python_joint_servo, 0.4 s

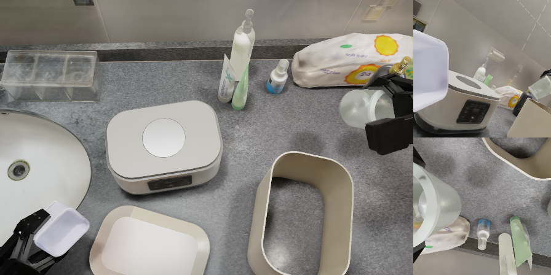R joints -31 -88 33 -121 3 13 53, 463 -348 244, 49 18 -85, 81 28 52, 84. L joints 57 39 22 -121 -34 -37 9, 272 243 167, 81 -59 -5, -30 -34 -89, 67. Camera 147 5 854, 39 -5 -92, -2 -100 4
right.servo_j([-0.539, -1.529, 0.578, -2.112, 0.046, 0.229, 0.930])
right.gripper.move(0.084)
left.servo_j([0.999, 0.677, 0.379, -2.108, -0.586, -0.638, 0.160])
left.gripper.move(0.067)

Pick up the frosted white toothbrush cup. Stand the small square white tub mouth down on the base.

right.servo_j([-0.502, -1.573, 0.613, -2.095, 0.109, -0.230, 0.531])
right.gripper.move(0.042)
left.servo_j([0.719, 0.799, 0.365, -2.097, -1.044, -0.675, 0.328])
left.gripper.move(0.026)
